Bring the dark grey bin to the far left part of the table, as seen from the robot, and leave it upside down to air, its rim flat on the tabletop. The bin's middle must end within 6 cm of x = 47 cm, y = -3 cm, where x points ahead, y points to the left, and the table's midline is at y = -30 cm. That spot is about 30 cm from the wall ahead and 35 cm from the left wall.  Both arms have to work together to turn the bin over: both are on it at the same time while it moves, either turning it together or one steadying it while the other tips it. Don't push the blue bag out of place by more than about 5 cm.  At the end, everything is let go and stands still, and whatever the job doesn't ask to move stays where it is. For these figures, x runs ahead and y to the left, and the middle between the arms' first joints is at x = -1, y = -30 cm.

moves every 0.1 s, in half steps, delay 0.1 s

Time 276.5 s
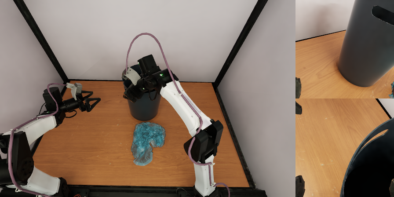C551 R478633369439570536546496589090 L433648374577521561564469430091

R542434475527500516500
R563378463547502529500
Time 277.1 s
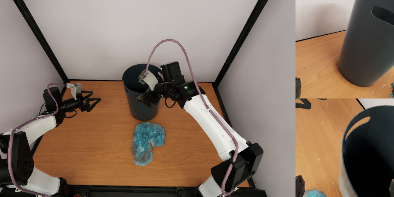C551 R500622358431554548547483586090 L433648374577521561564469430091

R586506472576466508500 L519508508507508495500
R570520499584466510500 L526512512511514494500
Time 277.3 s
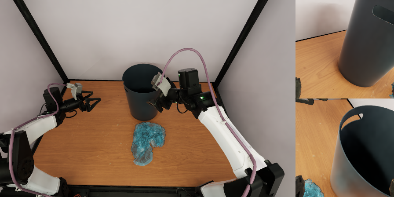C551 R511624354428547551544473586090 L433649375577520561564468430091

R555532530590468508500 L543518518518522494500
R551540548595470505500 L559520519523532491500
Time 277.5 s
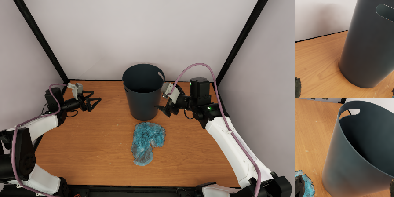C551 R517631355425538554541462583090 L434652377578519560562469428091

R550534552600470500500 L573516522529540490500
R550534554603470496500 L578508527535544489500
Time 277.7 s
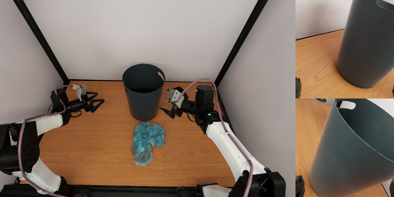C551 R523637359422527557539449577090 L439658378583516554556467424091

R548536551603470490500 L579494532541546491500
R545536545604470484500 L581488530543548489500
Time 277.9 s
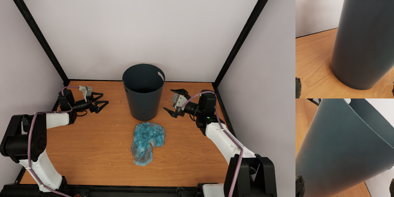C551 R528643365420517558535436568090 L444662382588511546547470417091

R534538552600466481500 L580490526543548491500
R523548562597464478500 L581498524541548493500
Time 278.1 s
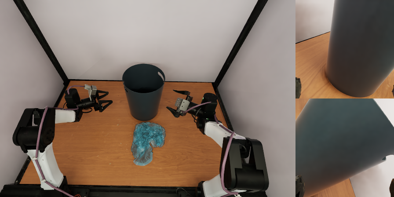C551 R532649370417508556530423556090 L450664386593505537537476410091

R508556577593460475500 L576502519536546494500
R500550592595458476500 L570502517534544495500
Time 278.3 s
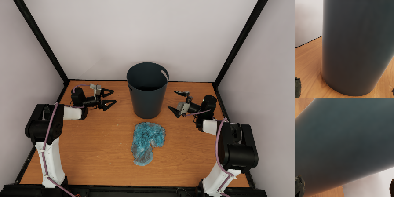C551 R534658377413503549523414546090 L456666388596501527527483405091

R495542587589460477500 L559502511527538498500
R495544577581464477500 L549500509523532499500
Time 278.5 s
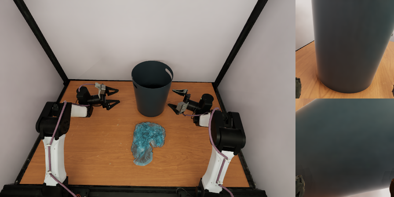C551 R534662386409498541515406530090 L461668391598498518518489402091

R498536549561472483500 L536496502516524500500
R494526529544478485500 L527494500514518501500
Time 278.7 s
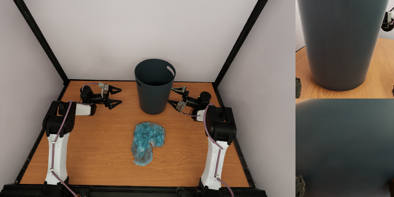C551 R535666393406496534509402514090 L464668392599497511511494401091

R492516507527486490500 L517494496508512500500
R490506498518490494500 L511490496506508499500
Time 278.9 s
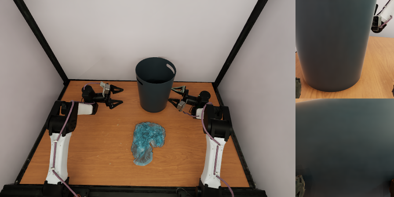C551 R535667393404496529506400507090 L465668391600497508508495400091

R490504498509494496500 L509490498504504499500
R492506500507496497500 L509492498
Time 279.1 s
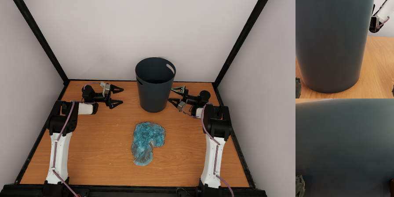C551 R535667393404496528505400505090 L465668391600497507507496400091

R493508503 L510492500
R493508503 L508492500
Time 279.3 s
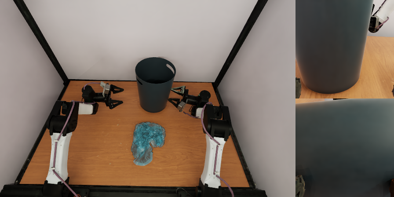C551 R535667393404497527505400504090 L465668391600497507507497400091

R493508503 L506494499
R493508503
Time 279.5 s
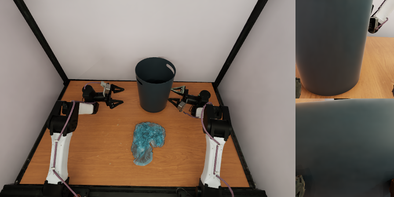C551 R535667393404497527504400502090 L466667391600497506506497400091

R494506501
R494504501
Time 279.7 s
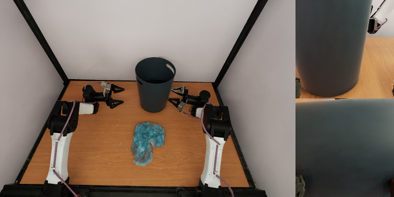C551 R535668393404497527504400502090 L466667391600497506506497400091

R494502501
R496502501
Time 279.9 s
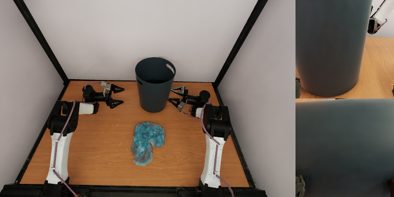C551 R535668393404497527504400502090 L466667391600497506506497400091

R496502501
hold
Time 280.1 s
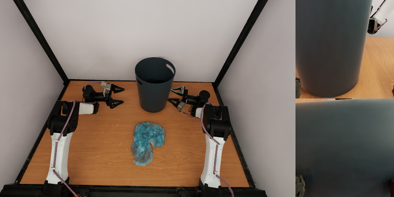C551 R534668393404497527504400502090 L466667391600497506506497400091

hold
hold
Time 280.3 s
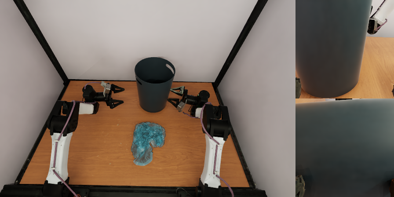C551 R534668393404497526504400503090 L466667391600497506506497400091

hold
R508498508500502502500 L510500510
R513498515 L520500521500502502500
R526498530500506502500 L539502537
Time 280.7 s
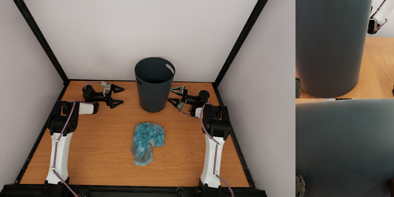C551 R534668394404497526504400503090 L466666392600497506505498400091

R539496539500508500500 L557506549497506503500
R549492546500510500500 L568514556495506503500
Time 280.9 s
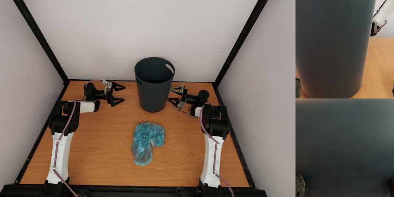C551 R535669396404496526504400502090 L470665395600497503503501400091

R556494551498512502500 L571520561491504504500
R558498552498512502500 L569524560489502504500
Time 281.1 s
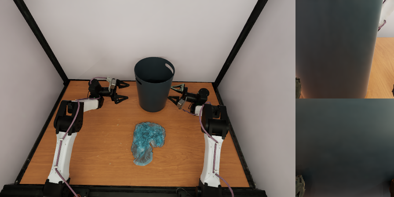C551 R536667400404496527504400501090 L476665399600497500500502400091

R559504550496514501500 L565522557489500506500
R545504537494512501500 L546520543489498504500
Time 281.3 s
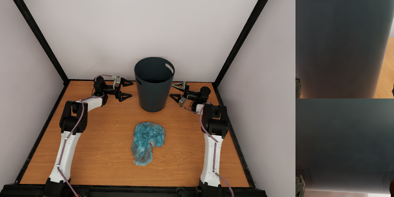C551 R539668404404496529504400501090 L481665404600498498498502400091

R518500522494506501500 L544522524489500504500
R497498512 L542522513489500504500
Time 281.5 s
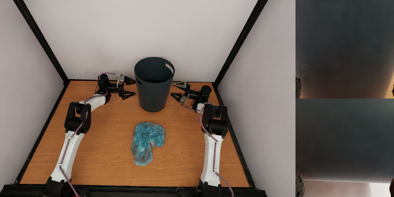C551 R541668405405497530504400503090 L485666406600498498498500400091

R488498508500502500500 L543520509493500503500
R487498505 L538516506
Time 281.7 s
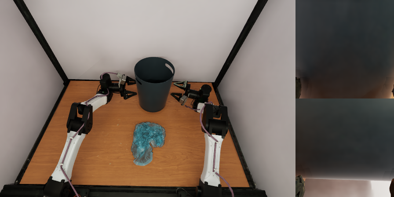C551 R540669406405497530505400504090 L487667406600499497497498400091

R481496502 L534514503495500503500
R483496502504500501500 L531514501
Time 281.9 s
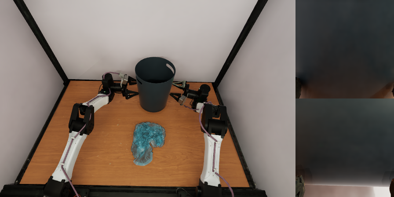C551 R538669406404497529504400504090 L489667407600499498498498400091

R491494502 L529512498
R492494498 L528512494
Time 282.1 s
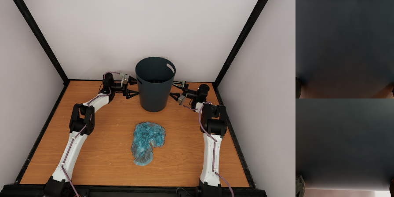C551 R538669407405497531505400504090 L489667408600499498498498400091

R492494498 L526512491
R491492496 L526508491
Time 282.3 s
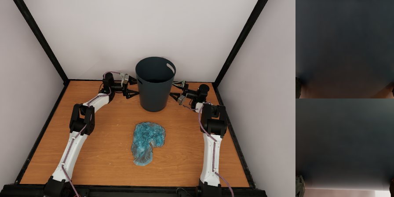C551 R538669407405497531505400504090 L489667408600499498498497400091

R491488496 L526506491
R491478496 L526496493
R493470496 L526486491
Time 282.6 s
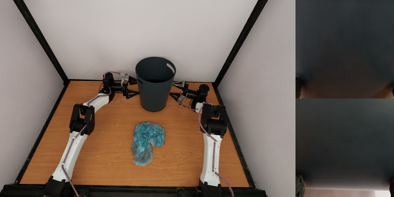C551 R538669407405497531505400504090 L489667408600499498498497400091

R491470496 L526486491
R491470496 L526486491
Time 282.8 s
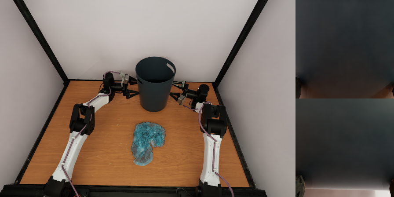C551 R538669407405497531505400505090 L489668408600500498498496400091

R491470496 L526484491
R491470494 L526484491
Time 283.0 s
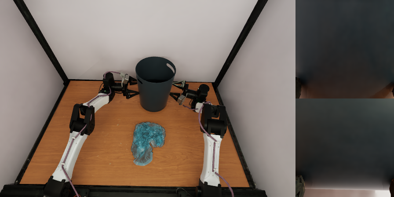C551 R538669407405497531505400505090 L489668408600500498498495400091

R491470494 L524484491
R491470494 L524484491
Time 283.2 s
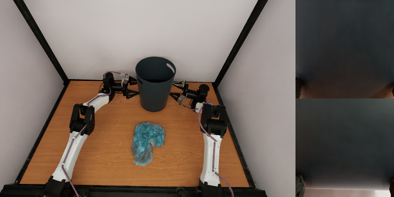C551 R538669407405497532505400505090 L489668408600500498498495400091

R491472494 L524484491
R491472494 L524484493
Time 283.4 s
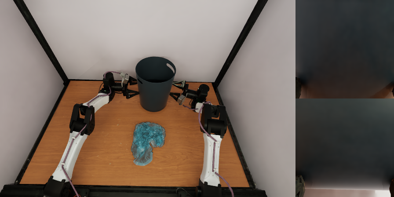C551 R538669407405497532505400505090 L489668408600500498498495400091

R491472494 L522484493
R491472494 L520486492
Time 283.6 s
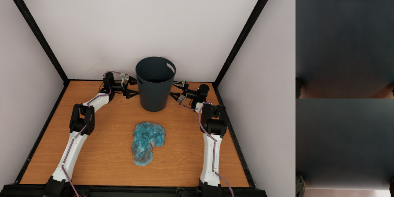C551 R538669407405497532505400505090 L489668408600500498498494400091

R491474496 L520486492
R489476494 L518486492
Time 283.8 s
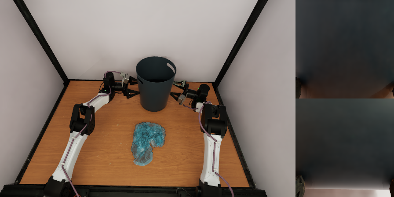C551 R539669407405497532506400506090 L490668408600500498498495400091

R489476494504496499500 L516486491
R489476494504496499500 L516488491
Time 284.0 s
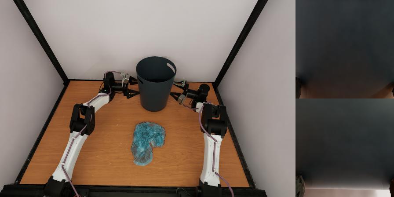C551 R539668407405497532506400506090 L490668408600500499499495400091

R487478495504496499500 L516486491
R487482495506496499500 L514486491
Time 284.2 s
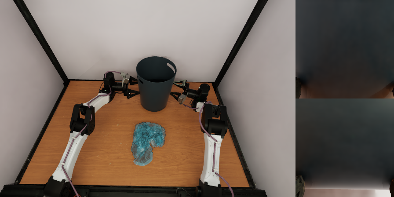C551 R539668407406497533506400506090 L490668408600500499499495400091

R487484495506496499500 L514486491
R487484495506496499500 L514486491
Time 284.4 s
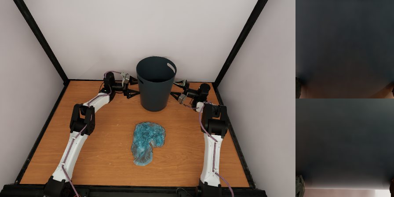C551 R539667407406497533506400506090 L490668408600500499499495400091

R487484495506496499500 L512486490
R487484495506496499500 L512488490
R487484495506496499500 L514488491
R487484495506496499500 L514488491
R487484495506496499500 L512488490
R487484495506496499500 L512486490
R487484495506496499500 L514488491
R483478492506496499500 L512480490503506497500
R478470489506496499500 L514472491503506495500
R473448484502494498500 L509450488499508494500
R468436479498492500500 L505436485495510493500
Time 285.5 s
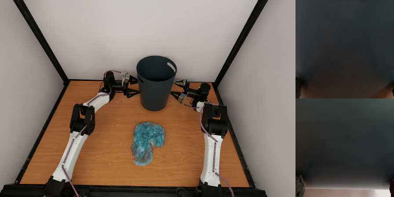C551 R539664408406496533506400505090 L490664409600499499499495400091

R458436475482490500500 L498434481479510493500
R449436472469488503500 L491430477464510494500
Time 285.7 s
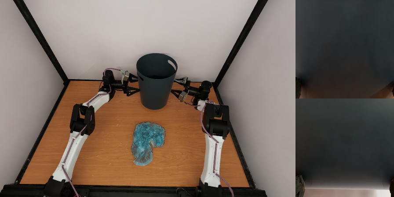C551 R539659407406497534506400508090 L490660409600497498498493400091

R437442470456484505500 L481432473452508496500
R425450467450482505500 L472428469447508497500
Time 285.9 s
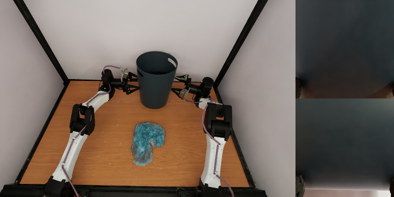C551 R539653406406498534507401516090 L490656408600495498497483402091

R416464465443480508500 L463432465445506498500
R407470465441478509500 L458434466445506498500
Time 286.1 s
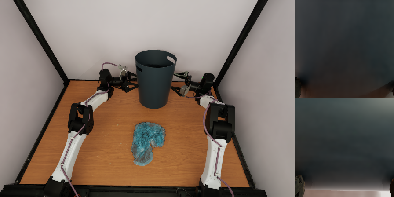C551 R536649405405501532509404528090 L487652407600494499497469405091

R405476465440478511500 L455446463445504498500
R403478464440476511500 L453448463445502498500
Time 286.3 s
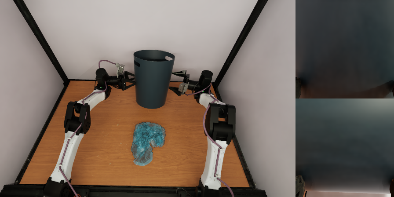C551 R533647403405502530511409541090 L483649406600494500497456410091

R401482464442476512500 L449452460445500498500
R399482464442476512500 L449452460447500499500
